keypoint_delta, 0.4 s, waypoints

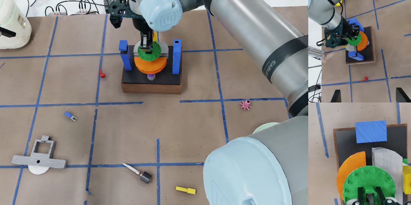R -48 605 483, 0 100 1, 8 -1 100, 22. L -286 311 341, 41 86 30, -6 35 -93, 81. Camera 802, -5 91 42, 100 5 0

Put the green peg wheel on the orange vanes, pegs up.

R501512501501499512499499488 L500500500500502496500498505
